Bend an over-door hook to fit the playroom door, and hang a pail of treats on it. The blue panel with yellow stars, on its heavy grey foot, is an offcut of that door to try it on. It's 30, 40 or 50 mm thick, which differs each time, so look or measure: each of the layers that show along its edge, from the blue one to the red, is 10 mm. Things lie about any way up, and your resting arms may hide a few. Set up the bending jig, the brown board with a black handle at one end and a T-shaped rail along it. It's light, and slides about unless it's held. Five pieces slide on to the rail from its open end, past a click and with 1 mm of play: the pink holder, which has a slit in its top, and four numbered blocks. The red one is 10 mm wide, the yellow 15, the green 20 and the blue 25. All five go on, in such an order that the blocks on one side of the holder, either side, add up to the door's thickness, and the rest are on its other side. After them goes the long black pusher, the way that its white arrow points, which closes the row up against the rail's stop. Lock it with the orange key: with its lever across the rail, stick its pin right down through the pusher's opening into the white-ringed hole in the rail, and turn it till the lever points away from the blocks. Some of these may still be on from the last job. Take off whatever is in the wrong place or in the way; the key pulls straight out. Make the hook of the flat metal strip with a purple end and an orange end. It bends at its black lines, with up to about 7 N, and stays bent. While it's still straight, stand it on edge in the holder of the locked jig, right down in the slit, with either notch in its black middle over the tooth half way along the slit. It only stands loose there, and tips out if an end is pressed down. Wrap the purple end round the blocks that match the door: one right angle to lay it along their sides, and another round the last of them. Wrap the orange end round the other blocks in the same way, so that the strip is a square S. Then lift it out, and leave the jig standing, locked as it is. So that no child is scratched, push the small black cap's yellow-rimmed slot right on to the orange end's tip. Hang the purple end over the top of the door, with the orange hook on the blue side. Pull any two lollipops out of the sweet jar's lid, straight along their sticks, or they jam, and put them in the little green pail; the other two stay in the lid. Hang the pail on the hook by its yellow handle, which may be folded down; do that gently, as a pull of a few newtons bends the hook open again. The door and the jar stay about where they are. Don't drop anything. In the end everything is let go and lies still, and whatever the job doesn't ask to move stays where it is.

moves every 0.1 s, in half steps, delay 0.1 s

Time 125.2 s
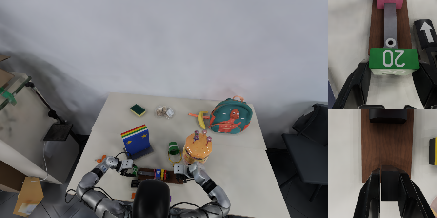C550 R528749334459591504511501599014e565701291 L464749340576564493491500400044e418696306

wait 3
L504500500
L508500499500498498490
L510500499
L512500497
L508500499
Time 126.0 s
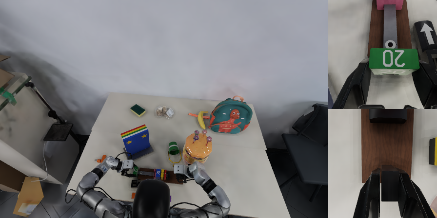C550 R528749334459591504511501599014e565701291 L465749340577563493491500400044e418696306

L504500500
hold
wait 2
L508496499
L512496499
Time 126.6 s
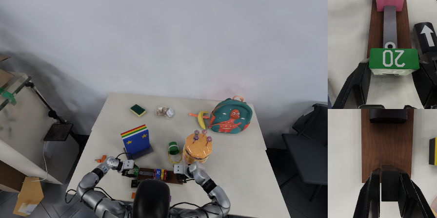C550 R528749334459591504511501599014e565701291 L466749340577563493491500400044e418696306

L520494496500502498505
L522494496500504496500
L538494495500504496500
L553494492501504494500
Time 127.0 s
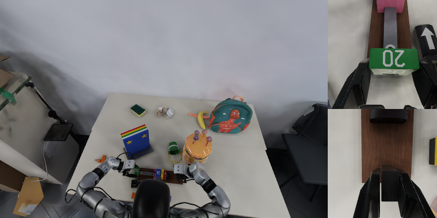C550 R529749334459591504511501599014e565701291 L467749340576564493492499400045e418696306

L571496490502504496500
L567500490
L558502493
L546502494
